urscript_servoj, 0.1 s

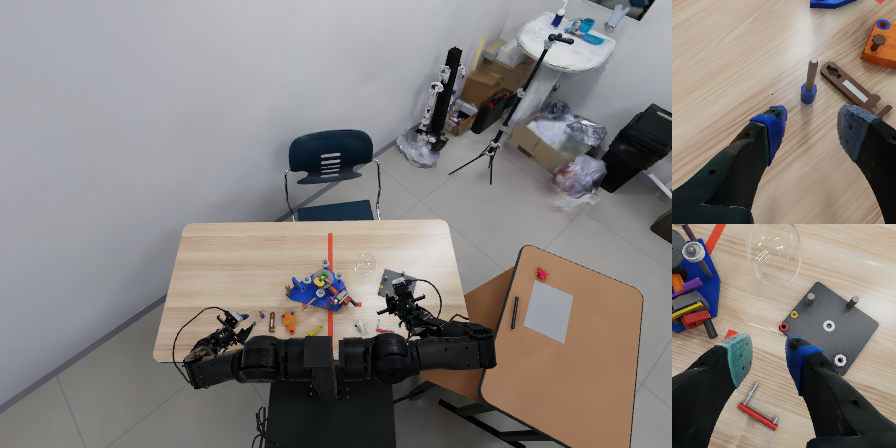R joints -22 98 -29 123 81 -18 10, 262 -215 208, 73 25 -64, 33 -95 0, 20. L joints -2 -59 53 47 -28 -30 -51, 216 293 64, 65 -57 -51, -66 -75 0, 33. Camera -172 -30 1359, 53 0 -85, -1 -100 -1
servoj([-0.3808, 1.7071, -0.5130, 2.1450, 1.4188, -0.3192, 0.1826]) # right
rq_move(200) # right
servoj([-0.0274, -1.0350, 0.9279, 0.8214, -0.4838, -0.5274, -0.8874]) # left
rq_move(164) # left

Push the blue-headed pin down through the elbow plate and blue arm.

rq_move(198) # right
servoj([-0.0173, -1.0257, 0.9247, 0.8219, -0.4916, -0.5092, -0.8943]) # left
rq_move(161) # left
